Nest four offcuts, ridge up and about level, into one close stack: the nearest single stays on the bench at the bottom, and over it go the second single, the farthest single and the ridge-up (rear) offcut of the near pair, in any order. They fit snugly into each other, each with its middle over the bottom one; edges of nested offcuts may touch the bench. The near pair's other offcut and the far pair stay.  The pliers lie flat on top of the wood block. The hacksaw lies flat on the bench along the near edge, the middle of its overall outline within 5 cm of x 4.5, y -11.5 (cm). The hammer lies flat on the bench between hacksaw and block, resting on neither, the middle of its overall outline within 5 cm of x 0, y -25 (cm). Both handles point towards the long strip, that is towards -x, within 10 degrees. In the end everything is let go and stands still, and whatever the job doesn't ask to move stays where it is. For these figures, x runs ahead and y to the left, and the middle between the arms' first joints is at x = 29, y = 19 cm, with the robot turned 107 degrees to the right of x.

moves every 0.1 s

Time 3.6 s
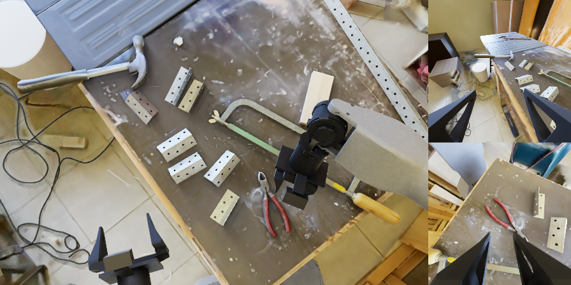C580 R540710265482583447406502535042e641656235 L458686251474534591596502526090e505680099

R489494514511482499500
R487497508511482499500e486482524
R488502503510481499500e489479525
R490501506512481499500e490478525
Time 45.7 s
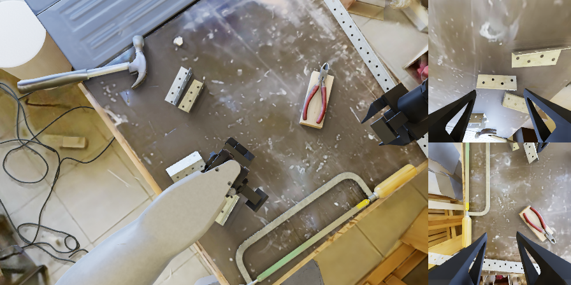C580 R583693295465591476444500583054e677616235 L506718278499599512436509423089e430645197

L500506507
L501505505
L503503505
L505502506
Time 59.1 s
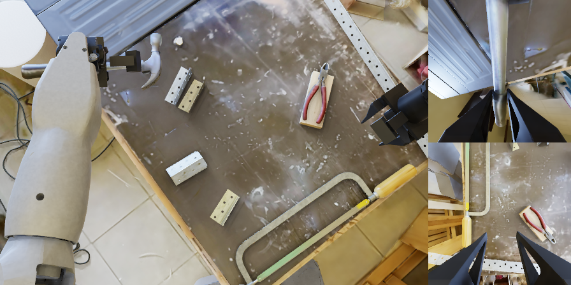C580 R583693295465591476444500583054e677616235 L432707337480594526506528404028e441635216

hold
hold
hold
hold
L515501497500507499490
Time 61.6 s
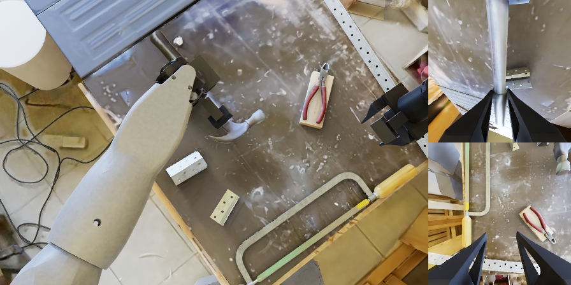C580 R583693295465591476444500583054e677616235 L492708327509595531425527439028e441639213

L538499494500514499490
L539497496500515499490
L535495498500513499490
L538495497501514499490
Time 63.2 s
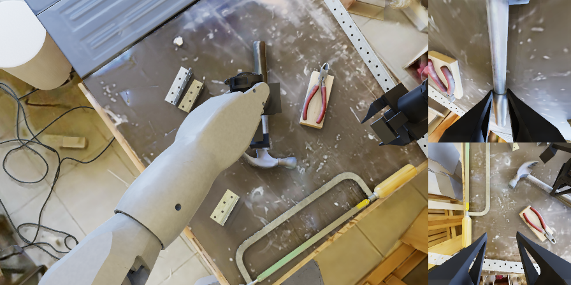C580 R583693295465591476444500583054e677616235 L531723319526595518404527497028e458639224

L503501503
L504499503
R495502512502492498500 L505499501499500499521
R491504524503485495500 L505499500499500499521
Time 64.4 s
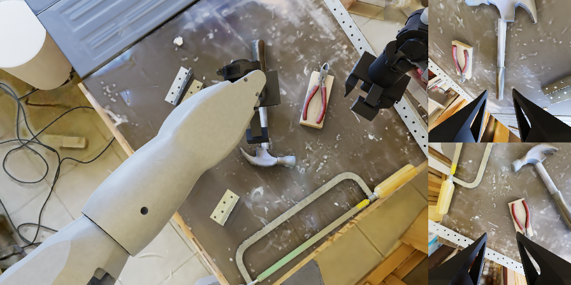C580 R577698315487596477415501552054e658620251 L525702318522595521403524493047e446629223

R488500521505487498500 L464499479497497504500
R489501522505488498500 L460502479497496505500
R489502520505487498500 L460503480498496505500
R489502520505488498500 L462503480498496505500
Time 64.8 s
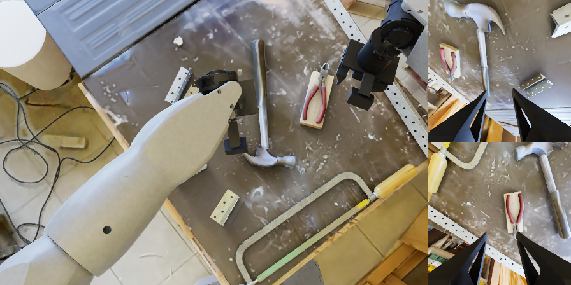C580 R575698323494598482407501537054e650621255 L511699312516596521402519488047e436626217

R476503510503489499500 L462504479497496505500
R464505502501490500500 L462503479497496504500
R457508496499490501500 L462502479497496504500
R455509494499490501500 L461503479497495505500
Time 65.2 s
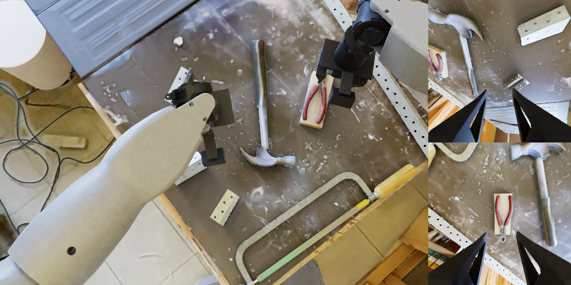C580 R563701324496598482403501524054e641622259 L498697306510597521402514483047e427623211

R457508495500491501500 L462503479497495505500
R460507496500491500500 L463503479497496505500
R460508496500491500500 L462503479497496505500
R459508496500490500500 L461502479497496504500
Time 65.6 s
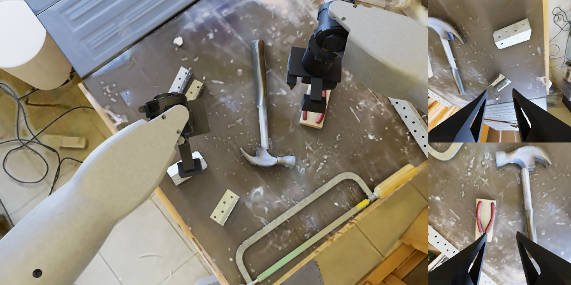C580 R549704323498598482401501513054e629625262 L485694300503598520403508478047e419620204

R458509495500490500500 L462502478497496504500
R465513496500491501500 L465503479497496504500e485500479
R473515497500493501500 L470504481497497504500e488502482
R481515497500494500500 L477506483496497503500
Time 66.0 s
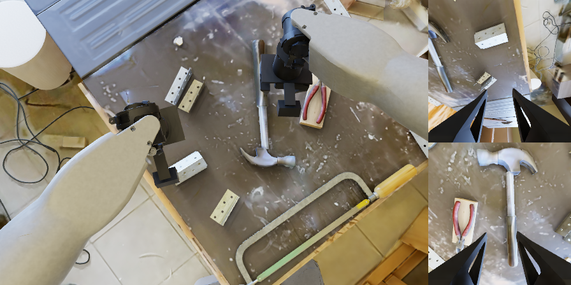C580 R537708322499598482400500502054e618627264 L472691296498598520404503473047e413618197

R486514498500495499500 L481508484496498502500
R488512497500496500500 L485508487497499502500
R489509497 L487508488497499502500
R492506497 L492509490497499501500
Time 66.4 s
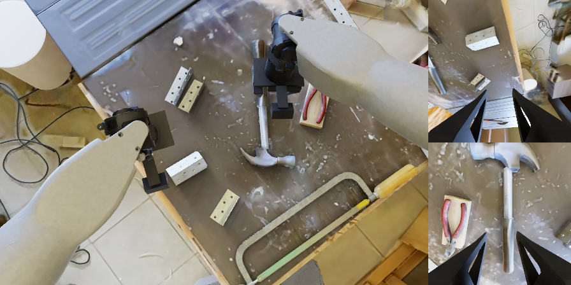C580 R534712322500598483400500498054e614629264 L467691293496598518404501472047e411618194

R495506498 L496508492
R498508498 L498508493
R500509499 L499509493
R499509498 L498509494
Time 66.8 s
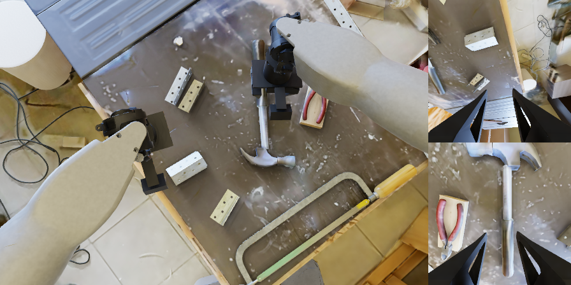C580 R534714322500598483400500498054e613630264 L467691293496598518404501472047e411617194

R498509498 L498509494
R497506498 L499506495
R497503498 L499505497
R497502498 L499504498
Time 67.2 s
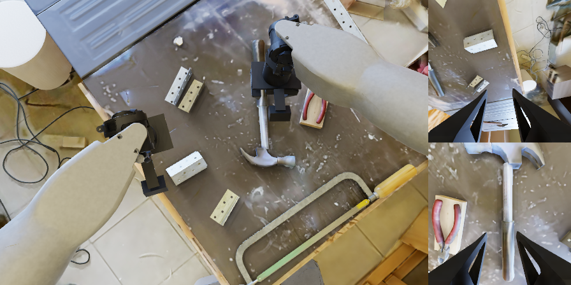C580 R534716322500598483400500498054e612631263 L467693292495598517404500472047e411618194

R498501498 L499502499
R498501498
R498501499
hold
hold
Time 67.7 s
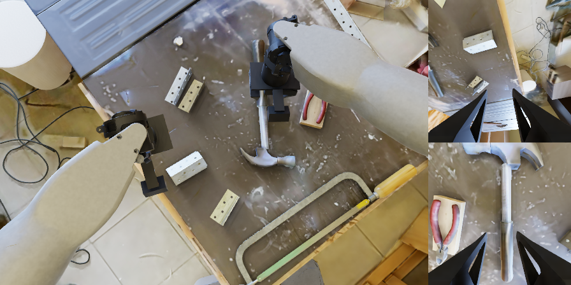C580 R533716322500598482400500498054e611631263 L467693291495599516404500471047e411618194

hold
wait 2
R496506497500498500500
R490512495
R491516495
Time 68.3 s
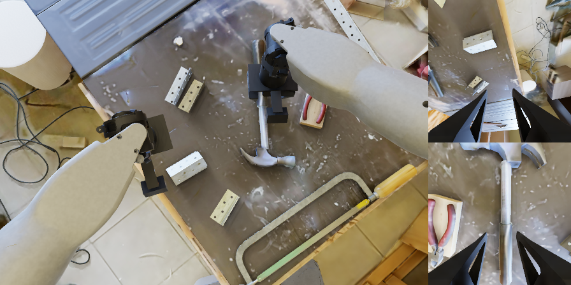C580 R532719321501599483400500496054e610632263 L467693291495599516404500472047e411618194

R493517496
R498512499
R501508500
R500503500500500500460
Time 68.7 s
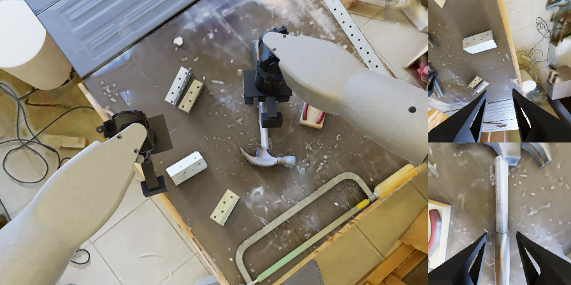C580 R530723320500598482400500496054e607634262 L467693291495599516404500471047e411618194

R500500501500500500460
R500500501500500500460
R500499501500500500473
R500499500500500500473
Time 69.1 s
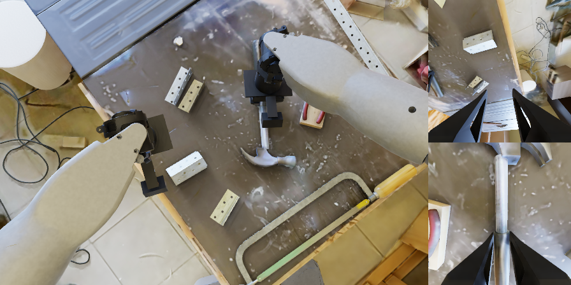C580 R530724320500598482400499496028e607634262 L467693291495599516404500471047e411618194

R500499500500500500473
R500494501
R500488501
R501476501
R500465501
R498455506
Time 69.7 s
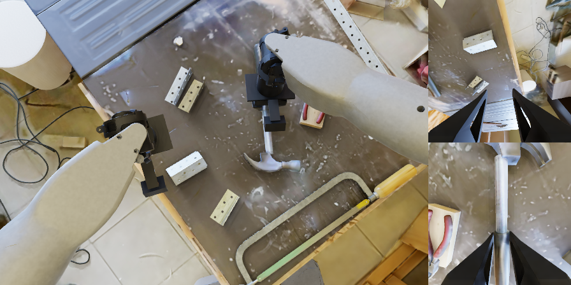C580 R532721317503598480400502495028e610633262 L467693291495599516404500472047e411618194

R497450511
R496465510
R497482507
R498493503
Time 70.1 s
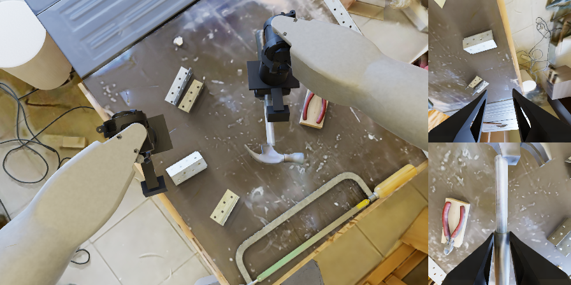C580 R531709320502598482400501495028e613628265 L467693291495599516404500472047e411618194

R498495501
R497493502
R496492503
R497493503
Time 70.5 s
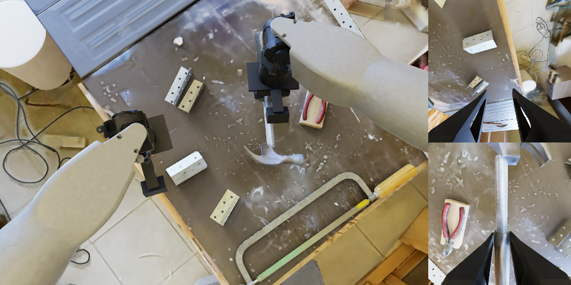C580 R531710319502598481400501495028e613628264 L467693291495599516404500472047e411618194

R499495503
R499497502
hold
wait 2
R508500491500508500490
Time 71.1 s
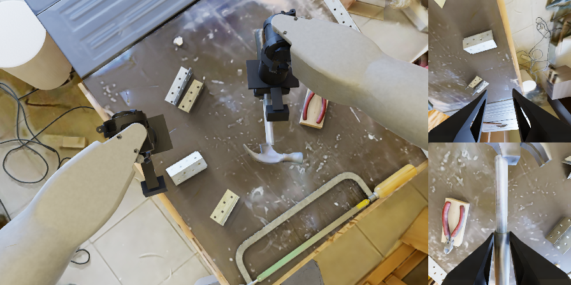C580 R531708319501598482400500497028e614628264 L467693291495599516404500472047e411618194

R514500482500516500490
R521501476499519500490
R527505476500519499490
R525505476500520499490
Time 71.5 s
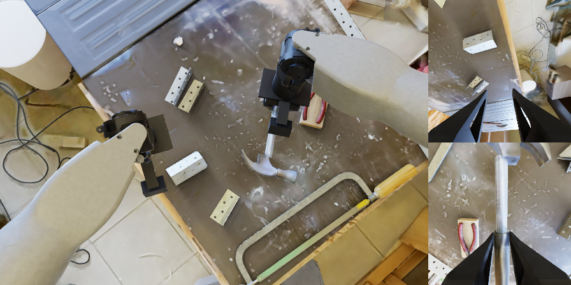C580 R538707311497599483403501524028e626628261 L467693291495599516404500472047e411618194

R522503475499520500490
R520503476499519500490
R519503475499519501490
R519504475500519501490
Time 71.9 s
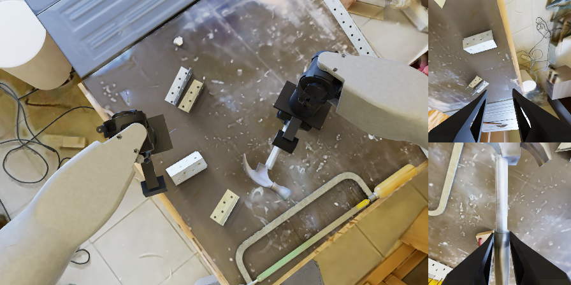C580 R544707302492598485414501550028e639630256 L467693291495599516404500472047e411618194

R521506475500519500490
R522508475499519499490
R521509475499520500490e529511478
R519512476500519501490e527512477
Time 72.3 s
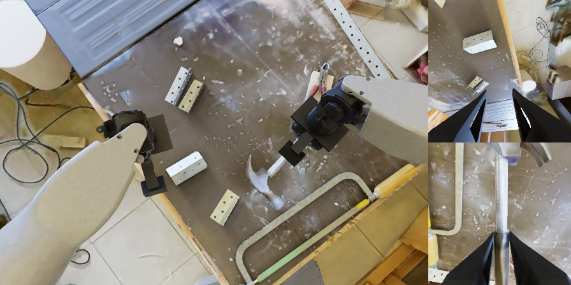C580 R551709294488599488431500573028e650632250 L467693291495599516404500472047e411618194

R518517475500519500490
R516525477498519499490
R511528482498519500490
R505526492500511501490
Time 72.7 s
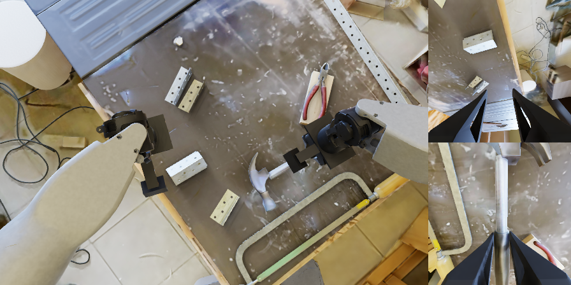C580 R557716289486599491451501587028e657635243 L467693291495599516404500472047e411618194

R502522494
R500515496
R497511497
R496507497
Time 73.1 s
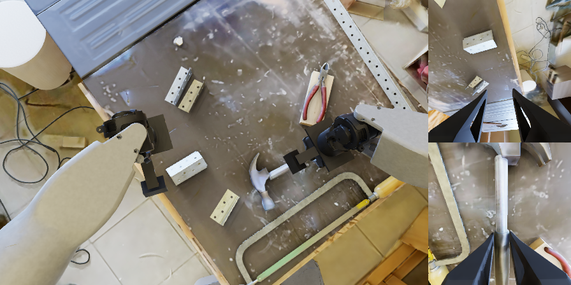C580 R558722288486599491455501589028e657638241 L467693291495599516404500472047e411618194

R497506497
R497504497500499500521
R497503497500499500521
R497502497500499500519
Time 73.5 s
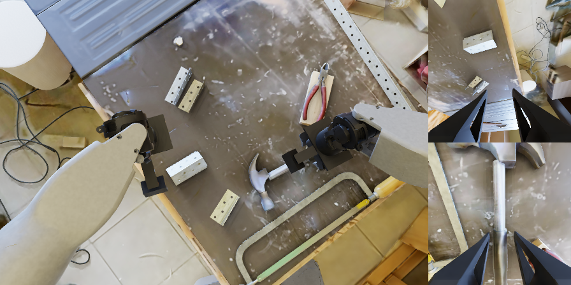C580 R557722289485599492455501589045e656638241 L467693291495599516404500472047e411618194

R500505495
R502508493
R501506495
R501504497
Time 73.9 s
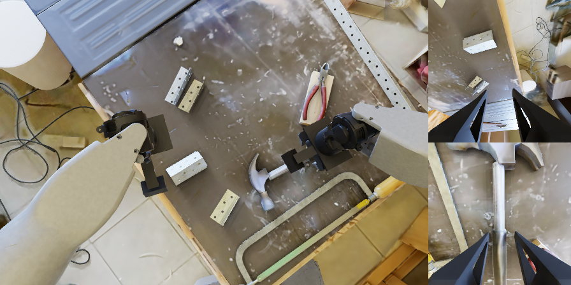C580 R557722289485599492454500589047e656638242 L467693291495599516404500472047e411618194

R500485498
R500467499
R508457500
R518453510
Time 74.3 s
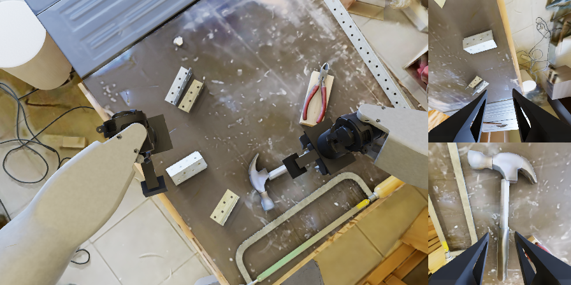C580 R556711286485598491452501588047e659634242 L467693291495599516404500472047e411618194

R524456509e523481494
R525459506e522483493
R523461503
R523463500
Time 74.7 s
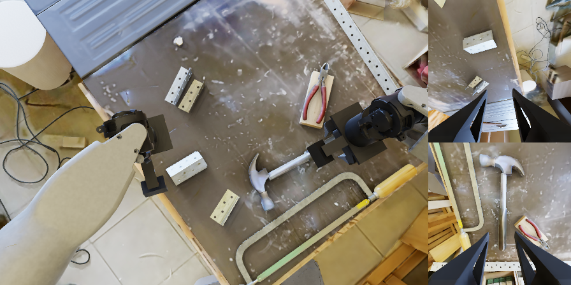C580 R565695288485598491453501588047e666627241 L467693291495599516404500472047e411618194

R515476502
R507489504
R502498502
hold
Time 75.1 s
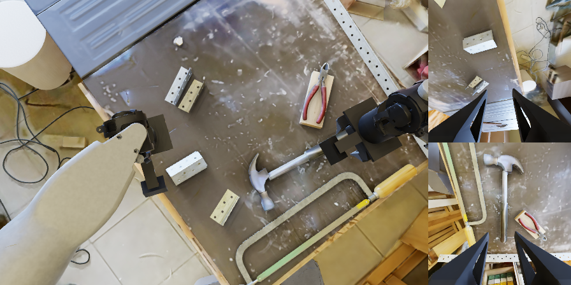C580 R568689289485599492453500588047e669624240 L467693291495599516404500472047e411618194

hold
hold
hold
hold
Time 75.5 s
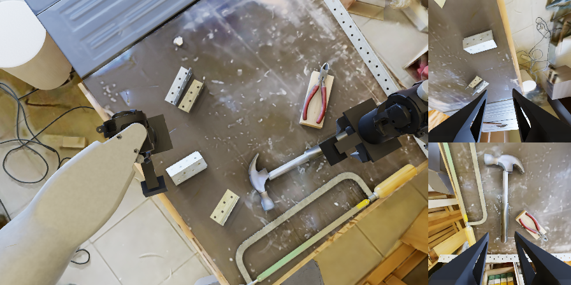C580 R568690289485599492453500588047e669624240 L467693291495599516404500472047e411618194

hold
hold
hold
hold
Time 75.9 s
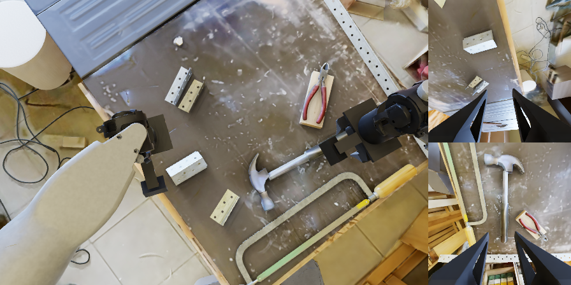C580 R568690289485599492453500588047e669624240 L467693291495599516404500472047e411618194

hold
hold
hold
hold
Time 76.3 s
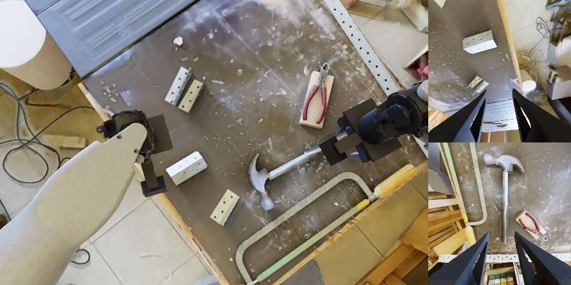C580 R568690289485599492453500588047e669624240 L467693291495599516404500472047e411618194

done
